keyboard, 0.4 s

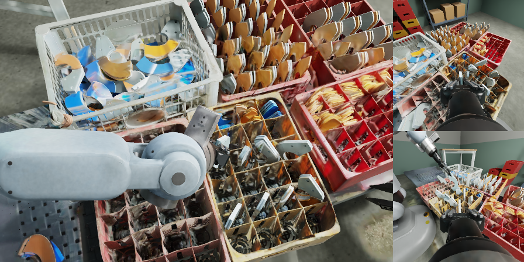R 380 727 235, -72 57 40, 49 0 87, 30. L 50 712 343, 28 82 50, 87 1 -50, 12. Camera 987, 0 88 47, 100 0 0

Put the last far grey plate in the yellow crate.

L> f52 x12
